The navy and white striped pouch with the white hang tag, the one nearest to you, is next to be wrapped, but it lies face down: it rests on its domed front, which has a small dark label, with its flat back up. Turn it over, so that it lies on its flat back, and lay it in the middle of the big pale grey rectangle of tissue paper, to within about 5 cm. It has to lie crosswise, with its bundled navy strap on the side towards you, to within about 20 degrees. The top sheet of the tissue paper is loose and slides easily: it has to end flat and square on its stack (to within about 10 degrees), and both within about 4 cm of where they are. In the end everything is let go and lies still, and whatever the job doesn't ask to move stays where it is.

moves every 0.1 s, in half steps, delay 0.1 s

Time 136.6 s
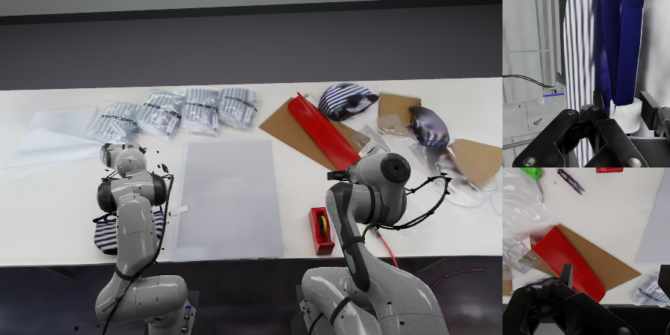C555 R581702381499587549400499499089e569661230 L354786381506538408497593538040e399695362

L505500492500500500464
L505502492502500500467
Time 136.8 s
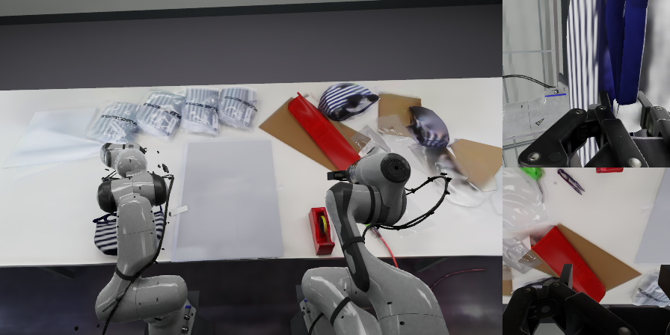C555 R581702381499587549400499499089e569661230 L355786381506537407498593537032e400695362

L504502494502500500468
L502504496502500500468
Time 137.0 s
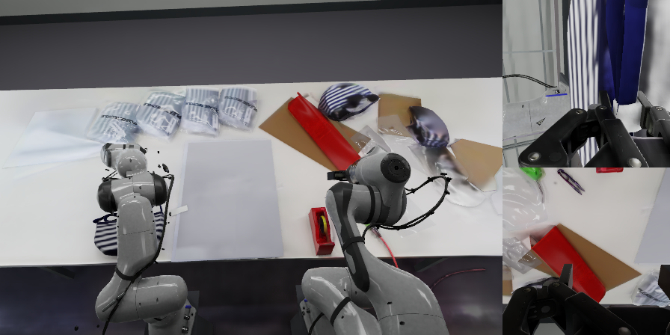C555 R581702381499587549400499499089e569661230 L355786380506536407498593536032e400694362

L501490488
L500476478
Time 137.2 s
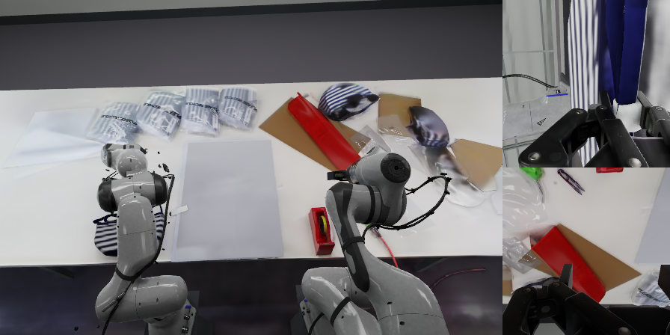C555 R581702381499587549400499499089e569661230 L355786380505536407498593536032e400693362

L500452470
L501432466
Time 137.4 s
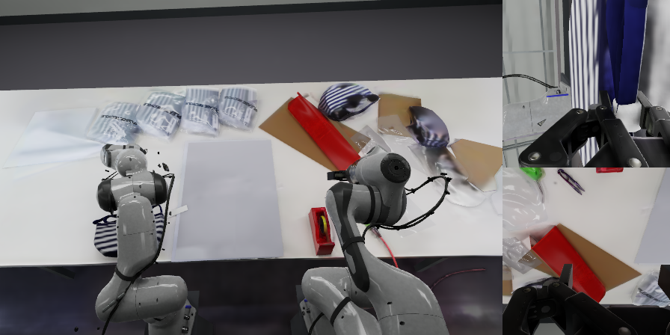C555 R581702381499587549400499499089e569661230 L356785378506536407498593536031e401691362

L500410470502500500469
L500394474502502500471
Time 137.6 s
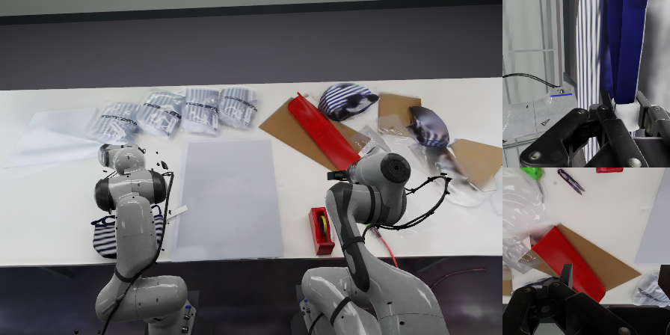C555 R581702381499587549400499499089e569661230 L356781376506537407497593536028e402687360

L499388482502502500473
L499384490500502500474
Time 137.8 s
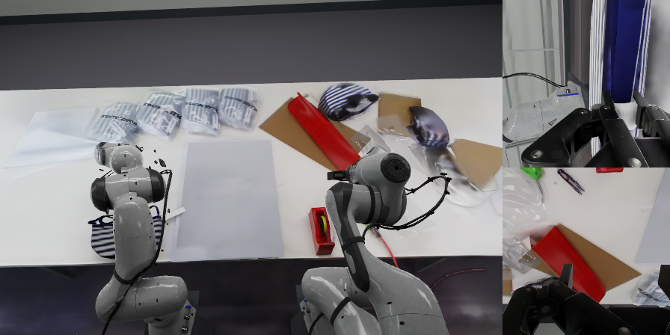C555 R581702381499587549400499499089e569661230 L356775374507537407498593537025e402681358

L499400492498502500475
L500416494496502500475
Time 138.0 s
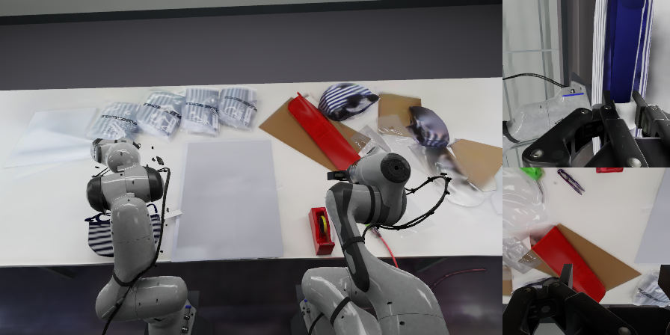C555 R581702381499587549400499499089e569661230 L356769374506539408498592539024e403676356

L500442494494500500475
L500458494494500500490
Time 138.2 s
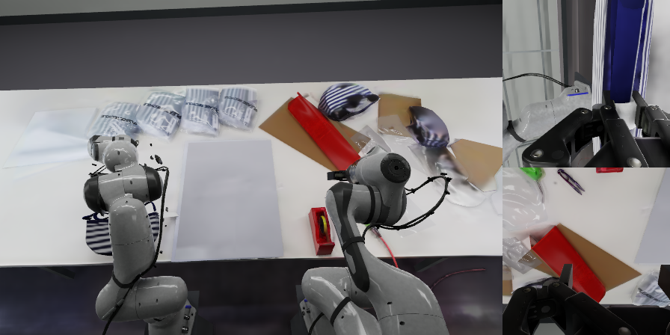C555 R581702381499587549400499499089e569661230 L356764374506540409498592540024e403673354

L498468494492500501490
L498472496492500503490
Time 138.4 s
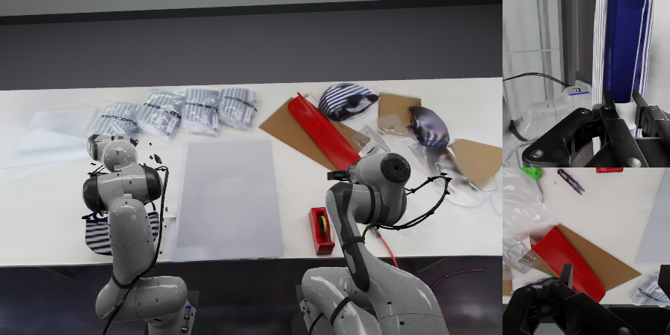C555 R581702381499587549400499499089e569661230 L356763374506540409498592540024e403672354

L496470498492500503490
L496470500494502502490
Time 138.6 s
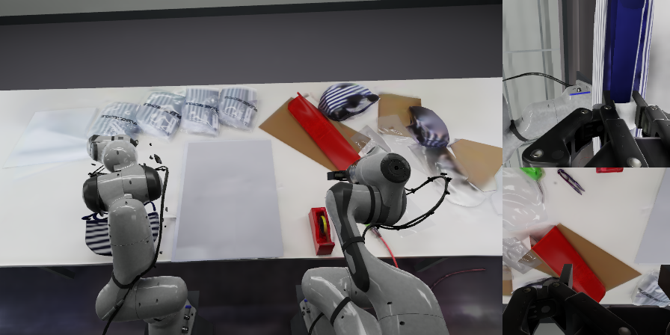C555 R581702381499587549400499499089e569661230 L356763373506539408498592539024e403672354

L496474502
L496480506
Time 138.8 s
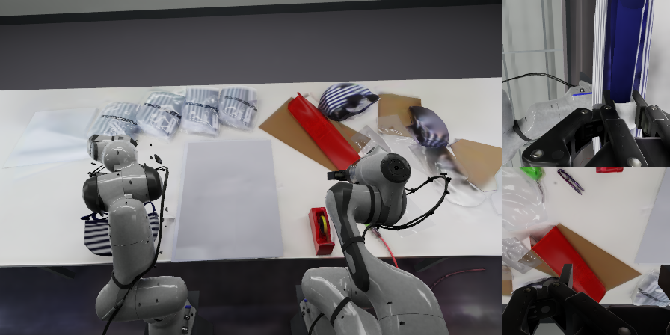C555 R581702381499587549400499499089e569661230 L356762372506538408498592538024e403672354

L496486506
L496494504
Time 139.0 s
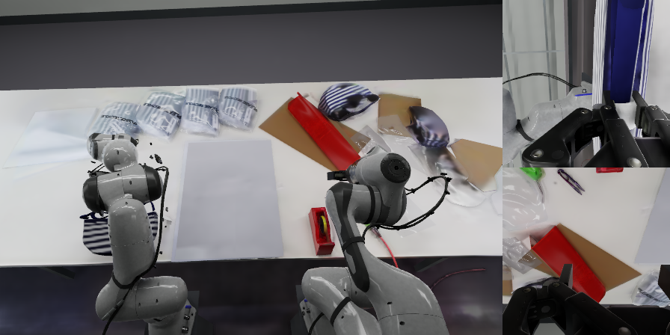C555 R581702381499587549400499499089e569661230 L356760373505538407498593537024e404672353

hold
L498504500
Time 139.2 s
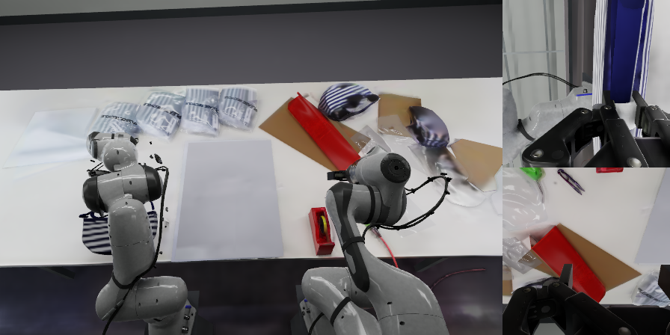C555 R581702381499587549400499499089e569661230 L356759373505538408497593538024e404672353

L500504500
L500504500
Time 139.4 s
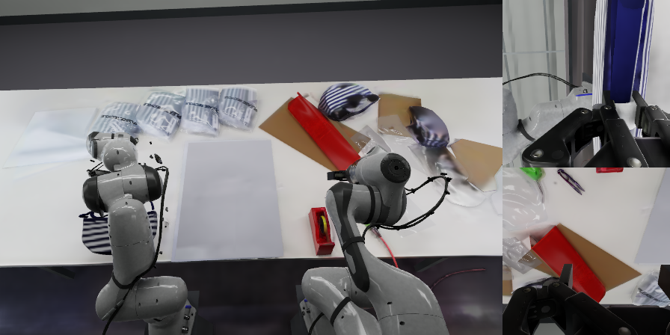C555 R581702381499587549400499499089e569661230 L356759373505538408498593538024e404672353

L513474507506500502490
L525444512512500503490
L556426526527502510490
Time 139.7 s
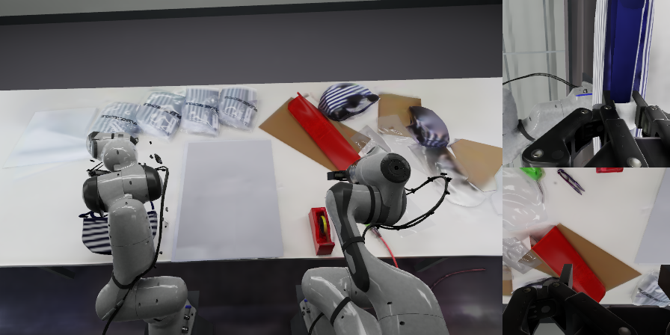C555 R581702381499587549400499499089e569661230 L356759373505538408498592538024e404671353

L583414536541504515490
L601428536548502518490
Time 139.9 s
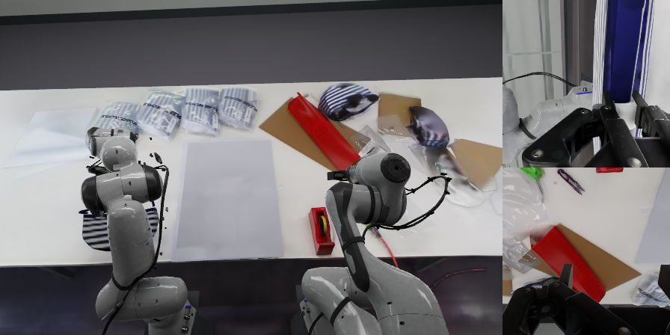C555 R581702381499587549400499499089e569661230 L358753376503543410497590543024e406667351

L609448532554502518490
L594474517545498514490
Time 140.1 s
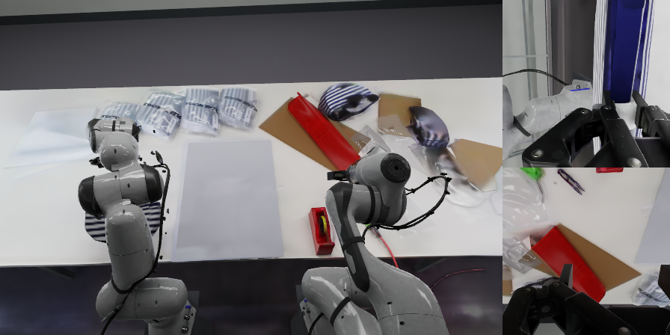C555 R581702381499587549400499499089e569661230 L364746381498552415494585552024e410659345

L591488513545496513490
L593494515545494513490
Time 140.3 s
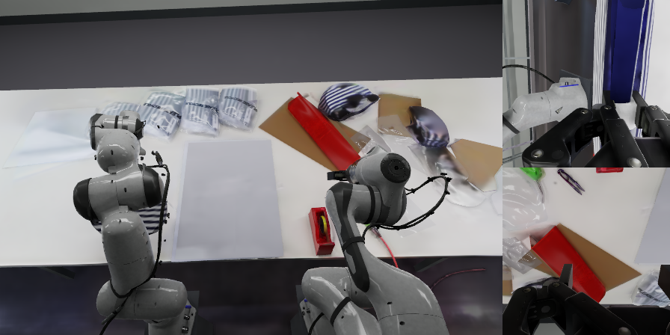C555 R581702381499587549400499499089e569661230 L370743384494561421493579561024e413653339

L581500512541494511490
L588496517543494511490
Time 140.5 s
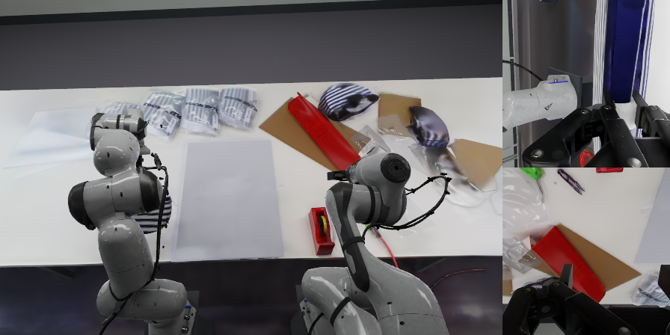C555 R581702381499587549400499499089e569661230 L375742385492568427491573568024e414648333

L594492521547494512490
L582496518541492511490
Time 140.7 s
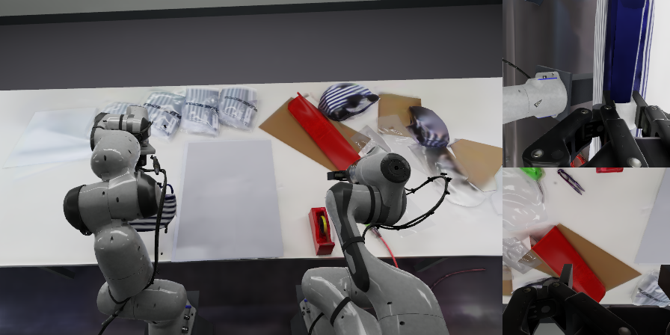C555 R581702381499587549400499499089e569661230 L380741387489573433490566574024e416645328

L588492517545494511490
L592492521549494512490
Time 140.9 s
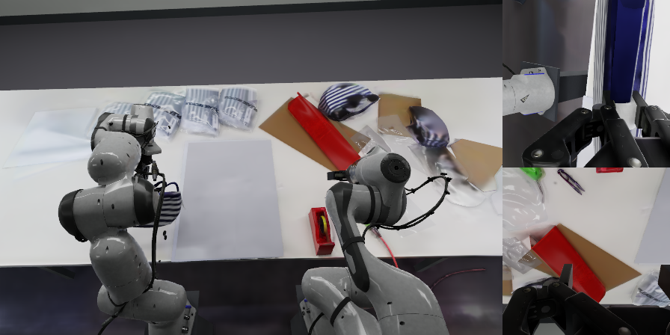C555 R581702381499587549400499499089e569661230 L385740390486579440488559580024e417642323

L575496516541494511490
L581494516545494513490
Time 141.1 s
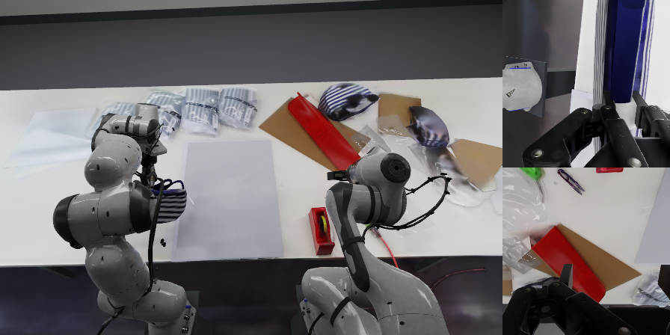C555 R581702381499587549400499499089e569661230 L391739392484584448487550586024e417639317

L582494520549496514490
L565498515541494513490
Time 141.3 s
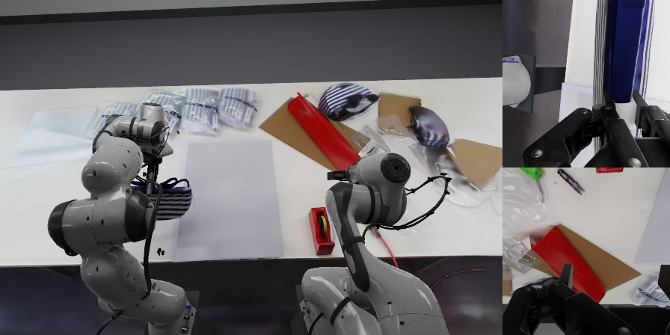C555 R581702381499587549400499499089e569661230 L396739394482588456486542590024e418637312

L574496516545496513490
L580498520549496512490
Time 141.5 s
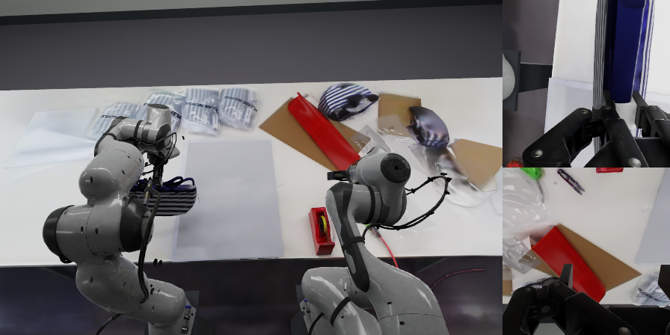C555 R581702381499587549400499499089e569661230 L401738396479591465486533593024e418636307

L566500517543496509490
L575500514545496509490
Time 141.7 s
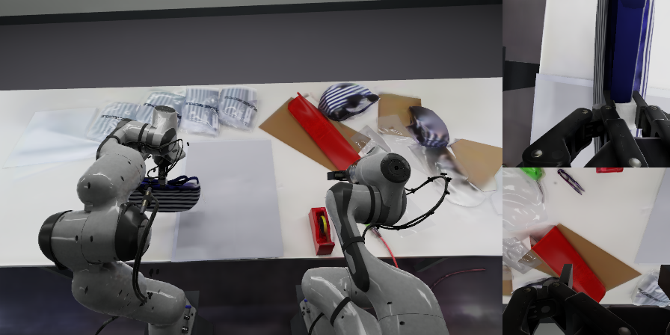C555 R581702381499587549400499499089e569661230 L406738398475593474486523596024e418635303

L580500518551496510490
L563500515543494507490
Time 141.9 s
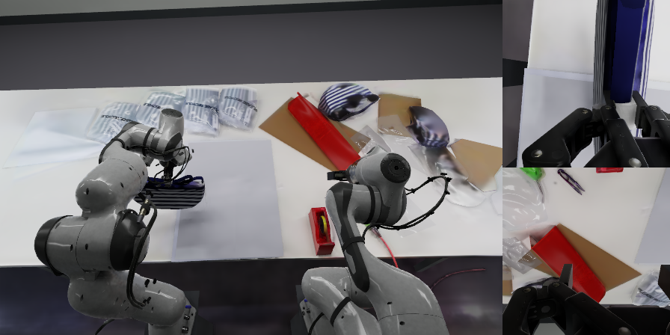C555 R581702381499587549400499499089e569661230 L411739399473595482487514598024e418634299

L573502514547496506490
L580502518551496506490
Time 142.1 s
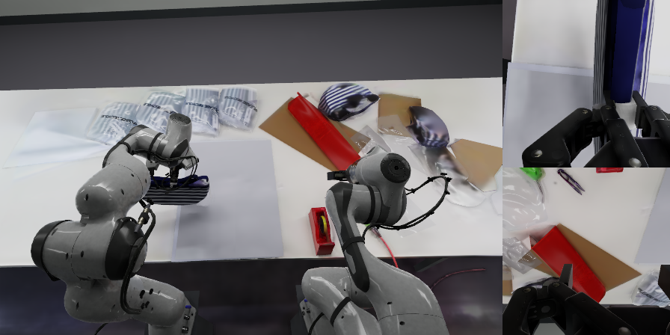C555 R581702381499587549400499499089e569661230 L416739401470595492487505599024e418633295

L592504523559498505490
L604506520563500505490
